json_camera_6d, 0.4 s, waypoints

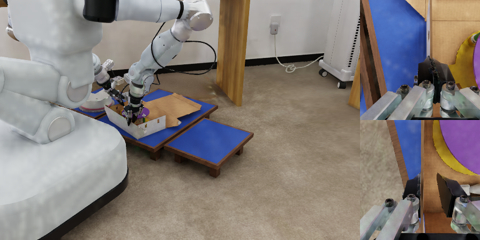R -230 17 1715, -22 71 67, 77 -29 57, 20. L -291 -79 1881, 41 60 69, 65 34 -68, 2. Camera 959, 0 -89 -46
{"right": {"position": [-0.230, 0.017, 1.715], "rotation": [-0.598, -0.639, 0.484, 0.770, -0.291, 0.568], "gripper": 0.020}, "left": {"position": [-0.291, -0.079, 1.881], "rotation": [0.644, -0.723, 0.251, 0.649, 0.342, -0.680], "gripper": 0.002}}

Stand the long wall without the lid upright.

{"right": {"position": [-0.235, 0.019, 1.712], "rotation": [-0.594, -0.641, 0.487, 0.774, -0.289, 0.563], "gripper": 0.000}, "left": {"position": [-0.291, -0.079, 1.881], "rotation": [0.645, -0.722, 0.251, 0.648, 0.343, -0.680], "gripper": 0.000}}
